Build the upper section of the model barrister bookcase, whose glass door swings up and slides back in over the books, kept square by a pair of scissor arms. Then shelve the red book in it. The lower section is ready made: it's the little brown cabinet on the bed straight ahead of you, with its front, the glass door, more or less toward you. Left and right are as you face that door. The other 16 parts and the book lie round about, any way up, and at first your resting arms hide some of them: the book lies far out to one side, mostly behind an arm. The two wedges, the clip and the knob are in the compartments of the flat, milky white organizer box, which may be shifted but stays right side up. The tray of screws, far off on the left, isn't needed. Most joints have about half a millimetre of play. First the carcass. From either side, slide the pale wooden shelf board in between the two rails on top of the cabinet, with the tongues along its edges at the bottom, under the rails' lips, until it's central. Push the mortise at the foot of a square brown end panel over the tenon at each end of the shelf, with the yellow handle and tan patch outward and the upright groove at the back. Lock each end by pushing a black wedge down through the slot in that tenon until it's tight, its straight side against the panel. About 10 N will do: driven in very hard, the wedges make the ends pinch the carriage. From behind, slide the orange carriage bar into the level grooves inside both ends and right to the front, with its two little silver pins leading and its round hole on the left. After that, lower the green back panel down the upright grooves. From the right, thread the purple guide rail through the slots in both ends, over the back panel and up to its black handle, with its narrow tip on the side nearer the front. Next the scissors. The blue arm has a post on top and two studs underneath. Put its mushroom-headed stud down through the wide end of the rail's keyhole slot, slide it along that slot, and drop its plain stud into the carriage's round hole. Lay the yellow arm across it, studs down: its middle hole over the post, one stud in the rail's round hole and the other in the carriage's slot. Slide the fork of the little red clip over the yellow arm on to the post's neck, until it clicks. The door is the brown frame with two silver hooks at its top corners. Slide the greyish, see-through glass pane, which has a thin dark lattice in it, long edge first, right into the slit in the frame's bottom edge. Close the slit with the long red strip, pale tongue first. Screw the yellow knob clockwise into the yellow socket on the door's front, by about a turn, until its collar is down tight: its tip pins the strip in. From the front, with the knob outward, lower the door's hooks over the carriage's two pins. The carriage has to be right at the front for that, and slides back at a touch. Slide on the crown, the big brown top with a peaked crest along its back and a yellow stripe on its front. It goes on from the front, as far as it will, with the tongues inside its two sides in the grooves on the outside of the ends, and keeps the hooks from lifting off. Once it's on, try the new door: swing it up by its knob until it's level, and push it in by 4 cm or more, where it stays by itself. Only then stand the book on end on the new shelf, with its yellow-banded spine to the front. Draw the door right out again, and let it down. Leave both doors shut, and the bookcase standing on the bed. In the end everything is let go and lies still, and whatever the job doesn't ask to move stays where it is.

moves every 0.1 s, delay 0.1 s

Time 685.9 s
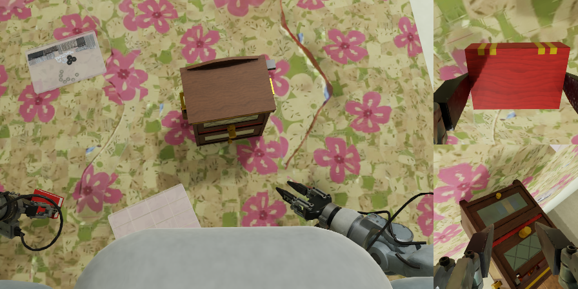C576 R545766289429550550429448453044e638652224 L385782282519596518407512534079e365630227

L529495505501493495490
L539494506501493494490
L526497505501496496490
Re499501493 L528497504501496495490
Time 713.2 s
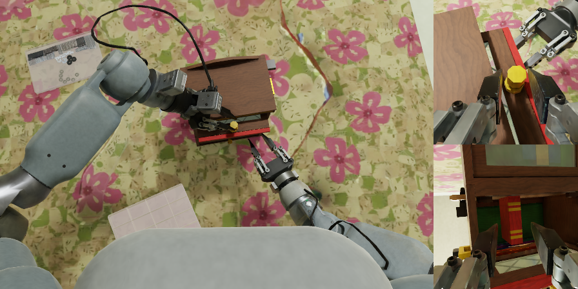C576 R529763319449532580415497447036e622679228 L511737318572568486482499402026e404684257

R507503480492496505500e511487487
R503506475486496509500e512485485
R510508473484496510500
R507507474484496510500
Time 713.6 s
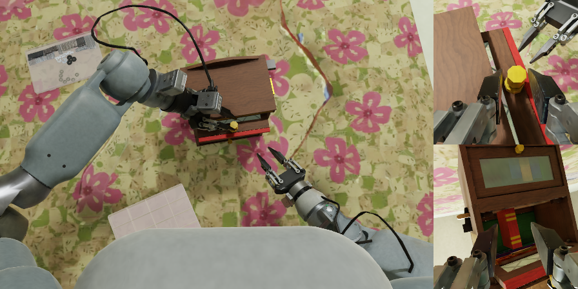C576 R534765310441539571419480444036e628671225 L511737318572568486482499402026e404684257

R505508476486496508500
R502507478488497506500e506490492
R501506482490498505500e503494491
R500502490494499504500
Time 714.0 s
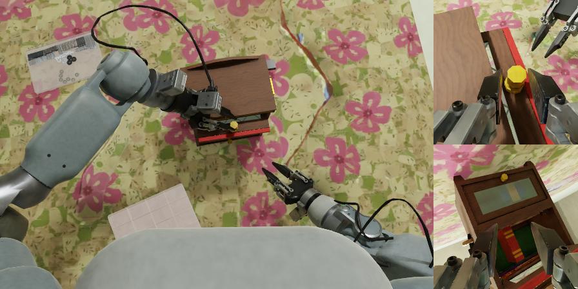C576 R537769301435546560424461447036e632665224 L511737318572568486482499402026e404684257

R500502492495498503500
R500503491495498503500
R502503492495499502500
R501503493495499502500
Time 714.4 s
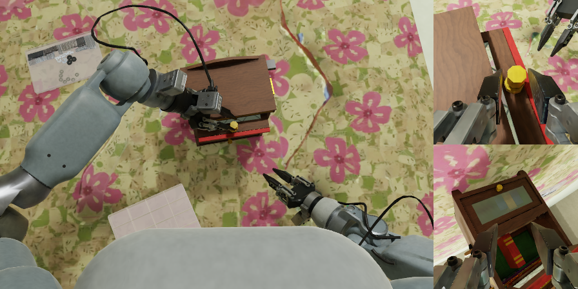C576 R537770298432548556427454450036e633664223 L511737318572568486482499402026e404684257

R500502493496499502500e500499494
R500501493496499502500e500499494
R500502492496499502500
R499501494498499502500
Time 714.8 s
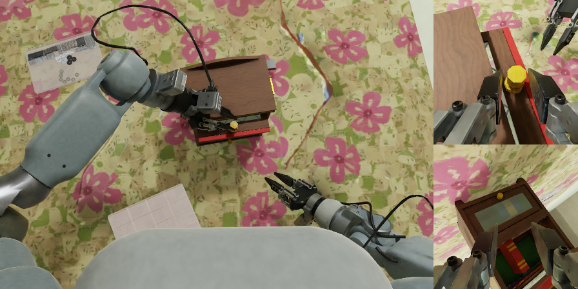C576 R538771296431550552428450452036e633663221 L511737318572568486482499402026e404684257

R499500497
hold
hold
hold
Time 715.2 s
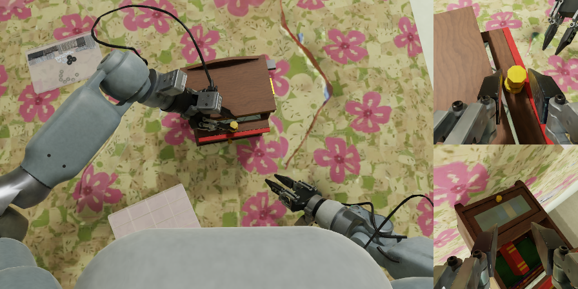C576 R539771295430550551429448452036e633663221 L511737318572568486482499402026e404684257

hold
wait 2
L500501500501500500500
L500502500502500501500
L499502498503500501500
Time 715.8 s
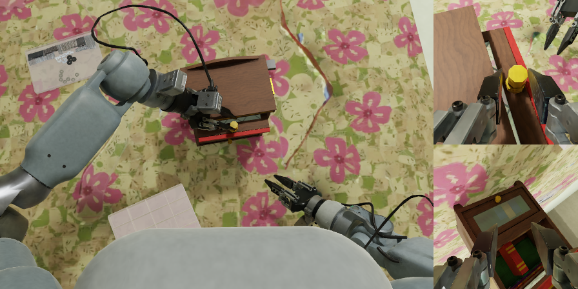C576 R538771294430549551429448452036e633663221 L511738319572568487482500402026e404684257

L499502498503500500500
L498503498503500500500
L498502499503500501500
L498501499
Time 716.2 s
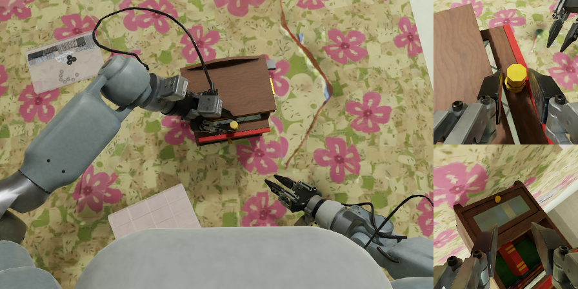C576 R538771294430549551429448452036e633663221 L511739318571569490483504402026e404685255

hold
L499501499500500500495
L499500499500500500495
L499500499500500500495
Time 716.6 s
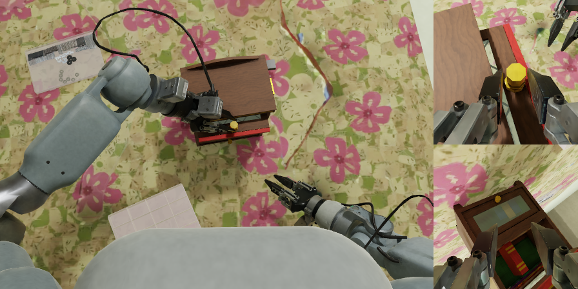C576 R538771294430549551429448452036e633663221 L511739318571570491482505402023e403685255

L499500500500501500495
L498500500500500500495
L498500500500500500495
L499500500500500500495
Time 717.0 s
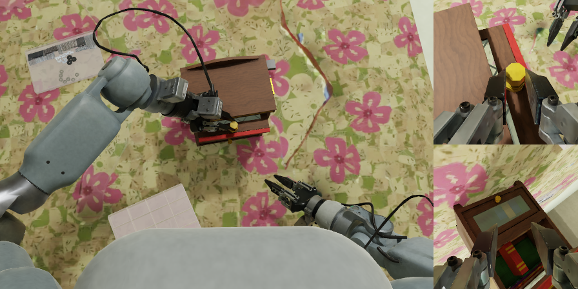C576 R538771294430549551429448452036e633663221 L510739318571569490482505402018e403685255

L499500500500500500495
L499500500500500500495
L499500500500500500509
hold
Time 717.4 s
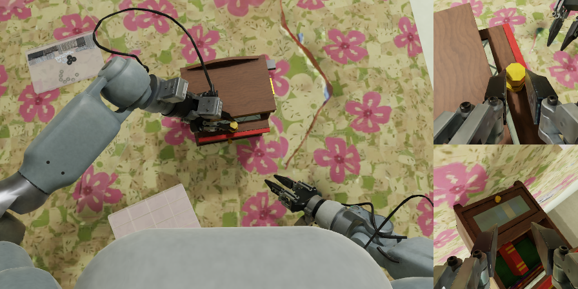C576 R538771294430549551429448452036e633663221 L510739318571569490482505402018e403684255

hold
hold
L499498501497500500500
L500497501494500499500
L501498494496500499500
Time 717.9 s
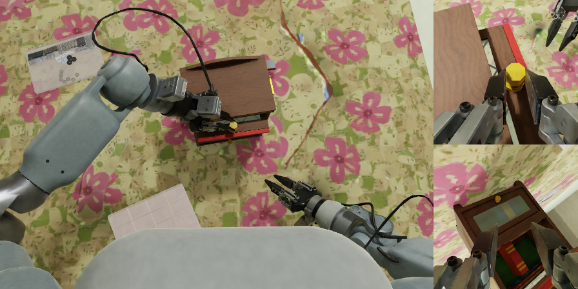C576 R538771294430549551429448452036e633663221 L510739318572569489482502402018e403684255

L503499486
L504499480
L504499480
L503499482
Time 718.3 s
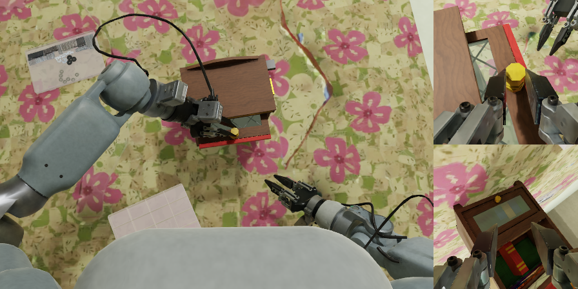C576 R538771294430549551429448452036e633663221 L511738313572568487483500402018e402685253

L503499483
L503500487
L503500490502501500500
L502503494505500501500
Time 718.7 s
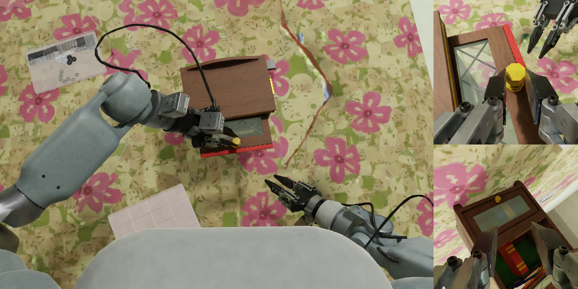C576 R538771294430549551429448452036e633663221 L512739308572568488482501402018e401685249

L502505495508500501500
L502507494509501501500
L502507494510501501500
L502509494513501502500
